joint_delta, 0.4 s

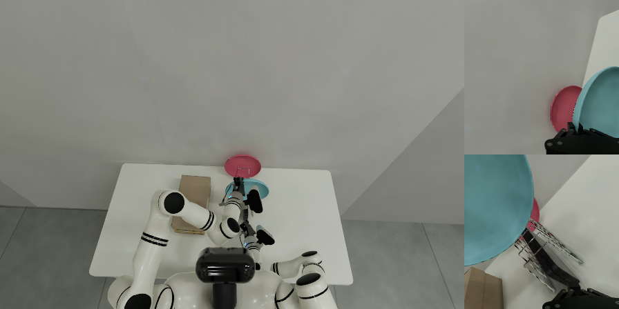R joints 29 112 6 85 -33 -76 -19, 377 -108 48, 83 5 -55, -37 -69 -62, 0. L joints -117 -91 -9 -97 -42 71 121, 460 -74 320, 83 -21 -51, -55 -27 -79, 4. Camera -83 -3 1300, 57 -3 -82, -2 -100 2

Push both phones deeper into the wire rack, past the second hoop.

R390580541353340568885500 L500500500500500500500496
